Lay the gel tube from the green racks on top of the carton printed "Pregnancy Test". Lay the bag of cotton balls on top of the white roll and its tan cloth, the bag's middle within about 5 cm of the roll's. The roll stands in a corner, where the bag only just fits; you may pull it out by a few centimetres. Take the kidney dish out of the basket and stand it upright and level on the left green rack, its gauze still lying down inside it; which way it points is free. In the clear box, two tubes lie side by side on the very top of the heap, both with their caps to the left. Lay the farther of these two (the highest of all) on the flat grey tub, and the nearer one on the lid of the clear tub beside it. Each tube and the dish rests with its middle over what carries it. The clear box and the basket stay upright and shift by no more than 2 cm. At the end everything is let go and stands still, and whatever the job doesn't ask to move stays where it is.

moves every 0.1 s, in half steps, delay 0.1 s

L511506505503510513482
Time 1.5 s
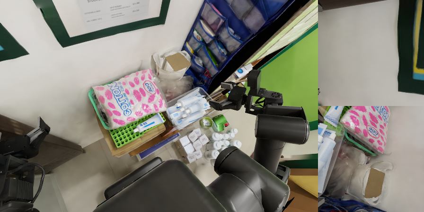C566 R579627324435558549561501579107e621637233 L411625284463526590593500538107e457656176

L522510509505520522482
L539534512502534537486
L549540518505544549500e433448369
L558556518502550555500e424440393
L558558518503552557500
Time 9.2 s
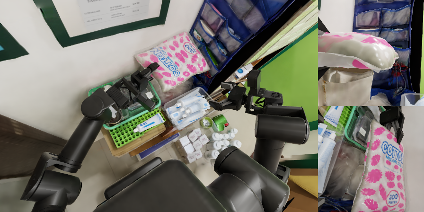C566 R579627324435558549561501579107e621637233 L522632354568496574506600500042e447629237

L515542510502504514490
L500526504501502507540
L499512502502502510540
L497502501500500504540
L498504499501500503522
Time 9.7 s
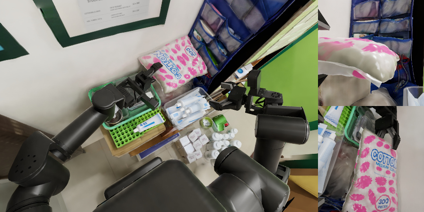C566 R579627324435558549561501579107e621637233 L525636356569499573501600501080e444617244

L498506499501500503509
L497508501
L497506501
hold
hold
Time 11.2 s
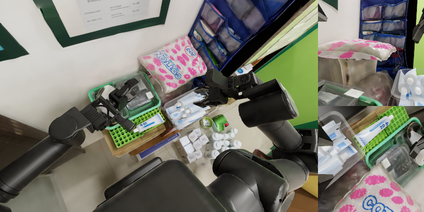C566 R559633316462592513503487599048e636604262 L495637326565513575492599490088e413615214

R401550451502446461500 L402492409485492513500
R399552448503452472500 L402492409485492513500
R402548454507460481500e397298623 L402492409485492513500
R392554453511466492500e367302611 L403492407485492513500
R376568439510466494500e328330613 L402490409487492513500
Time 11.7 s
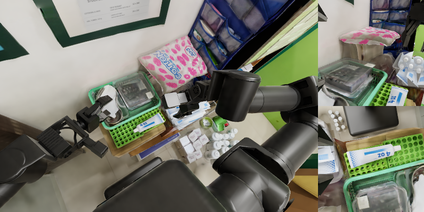C566 R534646305478597507463485592048e617574295 L469636300556533576482595473088e400603184

R374576431506468496500e307382605 L400492408486492515500
R383576431504470497500e309438588 L400492408484490514500
R431556450500478496500 L408492416485490513500
R461534472501486498500 L414492422488492512500
R480516486501494498500 L435494441491494509500
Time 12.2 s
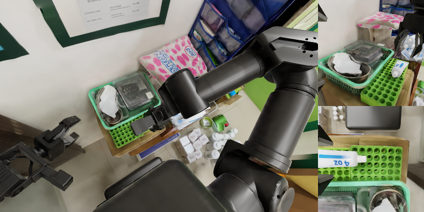C566 R514659294477597506447482583048e590557309 L448635280548547574475588460088e399592162

R493504492 L452496461494496508500
R497500501 L480496481
L491496496
hold
hold
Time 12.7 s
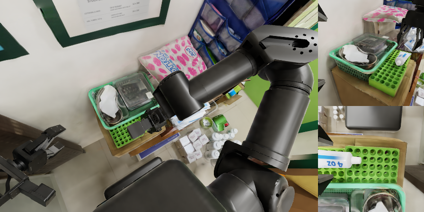C566 R513659293478597506446483583048e585558311 L442635275545551573473586457088e401588154

hold
R496524503
R493548505
R492568503
R489574499
R493562496
R495548497
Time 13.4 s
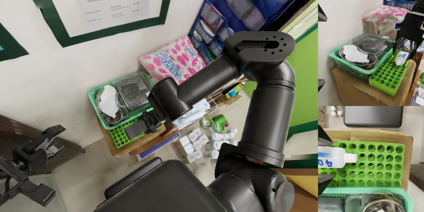C566 R510673295478597506446482583048e579564314 L442635275545551573473586457088e401588154

R496524498499500502460
R501510498499500502460
R500502500500500500462
R501502498500500500461
R501500498500500500462
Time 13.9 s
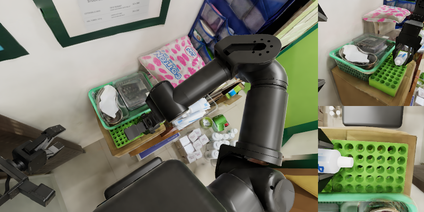C566 R510676295477597506446482583040e578566314 L442635275545551573473586457088e401588154

hold
R503476490
R505452480
R495408491499500502490
R489376504497500501490
R497370519499500502490
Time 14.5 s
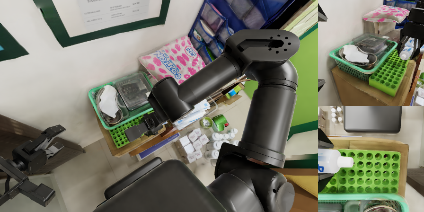C566 R511661291480598502447487584040e584560311 L442635275545551573473586457088e401588154

R511380528501502503490
R556420541504504502490
R591454550509504500490
R620480546508508497490
R625488546509508500490
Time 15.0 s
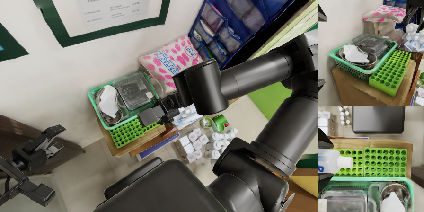C566 R529644302482598507448485584040e608561300 L442635275545551573473586457088e401588154

R634492544511508501490e669782352
R585494522506504505490e611736383
R625494526510506503490e611750307
R675496531515508501490e607742225
R727500546523514498490e585706170
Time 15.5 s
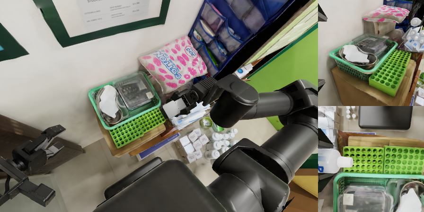C566 R539641308472596509444476579040e630590277 L442635275545551573473586457088e401588154

R774510555530520493490e550646155
R784518553531520491490e511578198
R761514551529512495490e490534276
R732506554530504502490e482514355
R699500563530500508490e487506431
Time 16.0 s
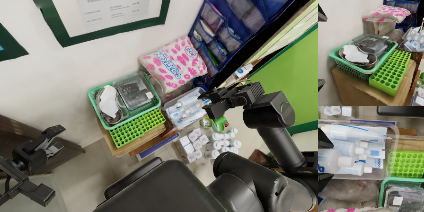C566 R585642321470590531447457573040e638612235 L442635275545551573473586457088e401588154

R671498569528498512490e496502489
R643496575526496511490
R626494580526492511490
R607498586524492510490
R591504592522494511490
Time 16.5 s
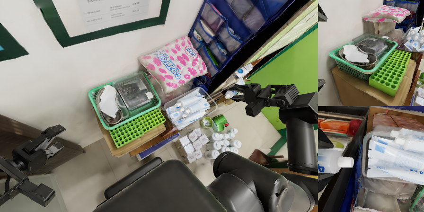C566 R621642340460577549447437557040e638612238 L442635275545551573473586457088e401588154

R534516597513496506490
R491526598505500503490
R468520578
R473516558
R485506530
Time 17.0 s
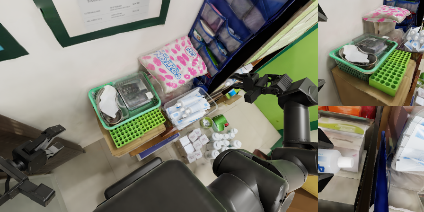C566 R622648360457573552448432552040e638610256 L442635275545551573473586457088e401588154

R493498510
R498496504
R498496504
R498496504
R498496504
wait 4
R488518514503506499490
R478536527504510497490
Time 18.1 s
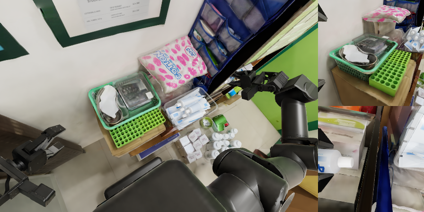C566 R621649363458573554448432552040e637611259 L442635275545551573473586457088e401588154

R465554534501508498490
R461560543500506500490
R467550535
R476536526
R485516517500500500517
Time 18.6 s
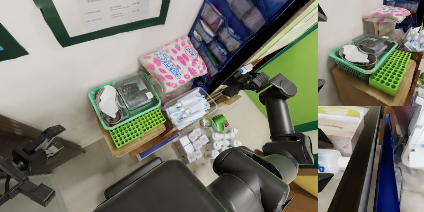C566 R614661372461572557451431554040e634615262 L442635275545551573473586457088e401588154

R489500513500500500517
R495494506500500500515
R497498501501500498505
R501504498
R502504496
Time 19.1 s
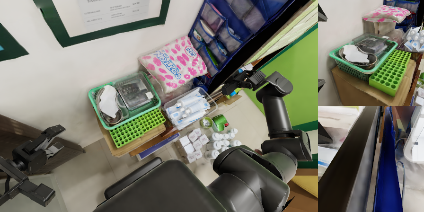C566 R612661373461572557450431553056e634615263 L442635275545551573473586457088e401588154

R504504497
R504504497
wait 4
R509482487
R518464473
R535444448
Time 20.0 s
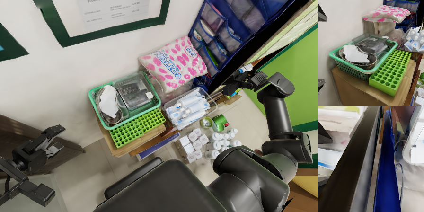C566 R614658371462572557450432553056e635615259 L442635275545551573473586457088e401588154

R547432427
R552434412498500499500
R549440406
R509460411491502496500
R470476416484502492500
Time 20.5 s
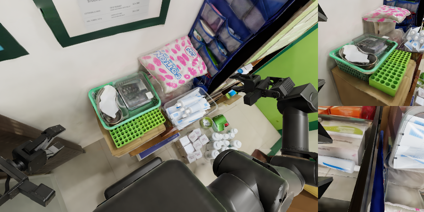C566 R623643349462575555450434557056e637614245 L442635275545551573473586457088e401588154

R424488424479498488500
R403498430476498486500
R382500433475494488500
R377504433477490488500
R372504439481486488465
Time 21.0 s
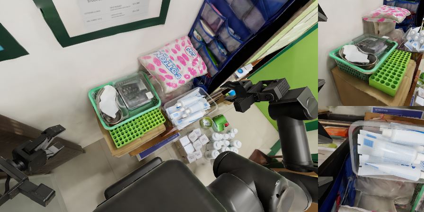C566 R599641332471588537443453567056e638613236 L442635275545551573473586457088e401588154

R369506444484482488465
R367506450488478488475
R365506453490474488492
R366504456489472490500e513452596
R366504456492472489500e503440620
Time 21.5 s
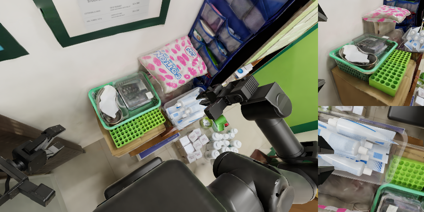C566 R567642320475594522429466561021e638607250 L442635275545551573473586457088e401588154

R368510455492472489500
R366512456491472491500
R367514463495470493500
R370516465498468495500
R374524471499468497500
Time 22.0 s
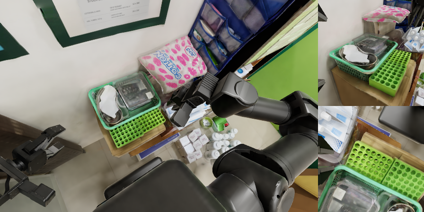C566 R528645310475596510414473542021e624584288 L442635275545551573473586457088e401588154

R375530478501466498500
R376538484502466501500
R375540487504466504500
R382542486504468506500
R386542486501470507500
